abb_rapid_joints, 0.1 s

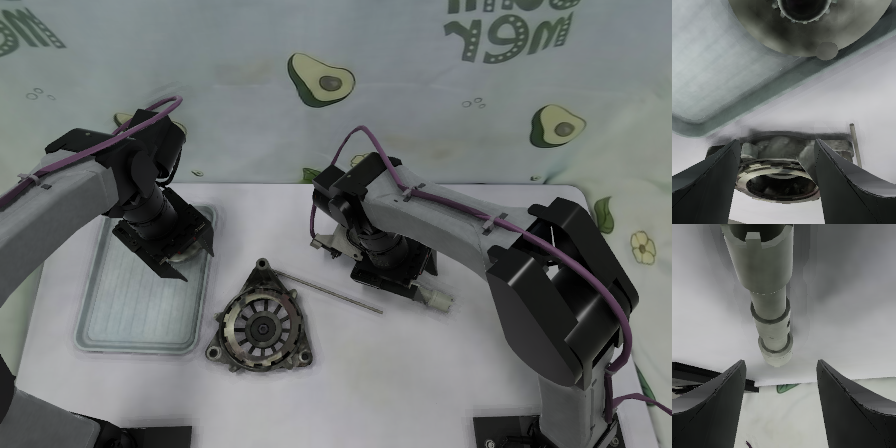R joints 42 121 87 -75 7 -20, 231 -146 44, -16 -31 -94, 89 -46 0, 48. L joints -14 102 72 -63 0 -62, 270 210 72, -5 1 -100, 74 -68 -4, 51. Camera 52 -5 728, 38 -1 -92, -3 -100 0
T_ROB_R: MoveAbsJ [41.9,121.4,86.6,-74.6,7.0,-19.7], vmax, fine, tool0;
T_ROB_R: g_MoveTo 48.5;
T_ROB_L: MoveAbsJ [-14.1,101.5,71.7,-63.1,0.1,-61.6], vmax, fine, tool0;
T_ROB_L: g_MoveTo 50.7;

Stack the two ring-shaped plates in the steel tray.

T_ROB_R: g_MoveTo 47.6;
T_ROB_L: MoveAbsJ [-20.2,98.0,69.3,-62.5,0.0,-45.3], vmax, fine, tool0;
T_ROB_L: g_MoveTo 49.5;
